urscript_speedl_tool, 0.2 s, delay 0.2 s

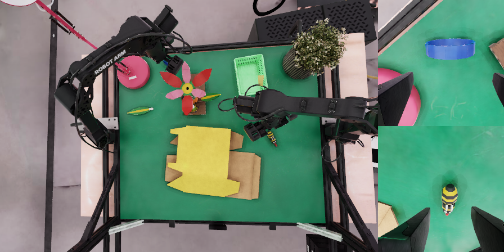R 214 794 15, 23 90 -36, 86 -2 50, 39. L -191 746 281, 2 100 4, 81 1 -59, 75. Camera 854, -12 99 4, 99 12 0

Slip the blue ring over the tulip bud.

speedl(in_tool([0.014, -0.003, -0.016, 0.01, -0.22, 0.01]), a=5) # right
rq_move(118) # right
speedl(in_tool([0.000, 0.000, 0.000, 0.00, 0.00, 0.00]), a=5) # left
rq_move(9) # left
